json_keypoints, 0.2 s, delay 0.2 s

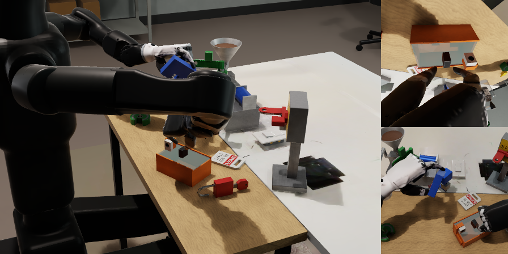R 343 -104 100, 36 37 -86, -51 85 15, 28, tips 15 88 169, 14 132 189, 6 91 124, -9 97 116, -31 110 118. L 417 43 234, 13 -83 -54, 54 -40 74, 62, tips -14 83 165, -13 161 170, -3 111 116, 11 112 111, 34 113 109. Camera -107 -1126 768, 37 79 -48, 91 -42 0
{"right": {"points": [300.0, -148.5, 202.6, 355.2, -124.0, 96.2, 331.0, -83.7, 103.6], "thumb": [14.7, 87.7, 169.4], "index": [13.7, 131.7, 188.9], "middle": [6.2, 91.4, 123.9], "ring": [-8.5, 96.8, 116.2], "little": [-30.5, 110.4, 118.3]}, "left": {"points": [402.0, 142.5, 299.0, 439.6, 26.2, 265.0, 395.4, 59.0, 203.7], "thumb": [-13.7, 82.7, 164.6], "index": [-13.1, 161.5, 170.1], "middle": [-3.3, 110.5, 115.8], "ring": [10.9, 112.0, 110.9], "little": [34.5, 113.5, 109.3]}}

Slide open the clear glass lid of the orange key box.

{"right": {"points": [298.6, -150.0, 200.6, 355.7, -128.0, 93.9, 328.3, -82.3, 102.3], "thumb": [14.6, 88.3, 169.1]}, "left": {"points": [412.9, 158.1, 311.5, 441.2, 47.5, 270.1, 418.4, 58.1, 242.9], "thumb": [-13.8, 82.5, 164.6], "index": [-13.1, 161.7, 170.1]}}
